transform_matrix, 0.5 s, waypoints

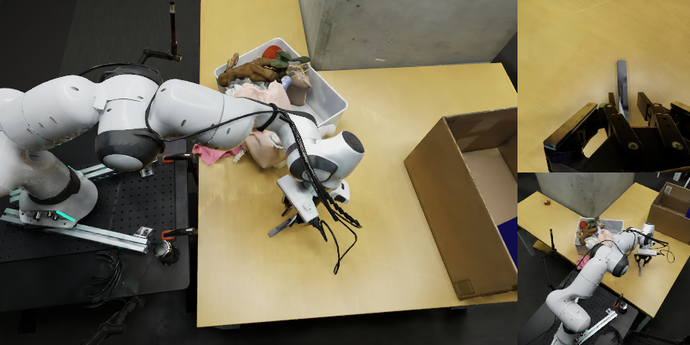R 653 -106 53, -38 -21 -90, -48 88 -1, 36. Camera 524 -421 1017, 4 44 -89, 100 -8 1
matrix: -0.793 -0.479 -0.376 0.653 -0.429 0.878 -0.214 -0.106 0.432 -0.008 -0.902 0.053; gripper: 0.036

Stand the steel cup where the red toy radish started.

matrix: -0.924 -0.254 -0.284 0.516 -0.225 0.965 -0.130 -0.133 0.307 -0.057 -0.950 0.092; gripper: 0.054
